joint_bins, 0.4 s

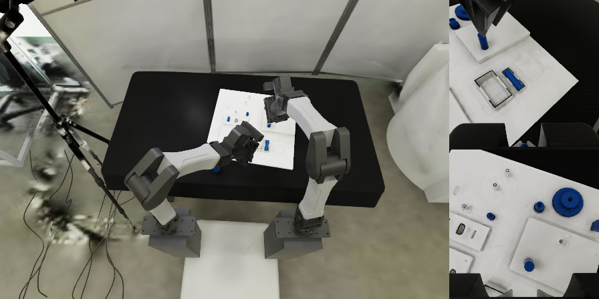R joints 12 107 84 -38 -2 1, 415 -156 98, 47 13 -87, 21 -98 -3, 30. L joints -47 92 51 -2 7 -3, 257 -59 73, 41 -61 -67, -76 -64 12, 6. Camera -175 28 955, 47 2 -88, 2 -100 -1

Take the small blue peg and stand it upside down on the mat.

129 128 128 127 128 129 102 118 127 113 140 121 126 0
